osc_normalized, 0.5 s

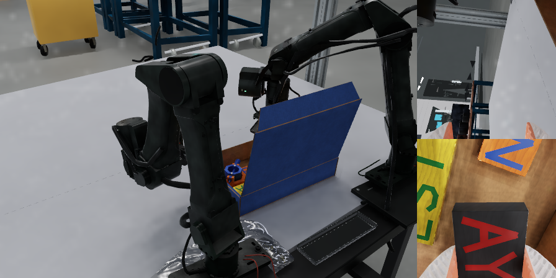R 244 -61 72, 0 -1 -100, 97 26 0, 40. L 300 171 146, 30 -95 -5, -13 1 -99, 47. Camera -404 589 625, 71 -48 -51, -56 -83 0

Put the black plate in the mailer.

[0.000, 0.001, -0.143, 0.000, 0.000, 0.000, 0.37, 0.000, 0.000, 0.000, 0.000, 0.000, 0.000, -0.02]
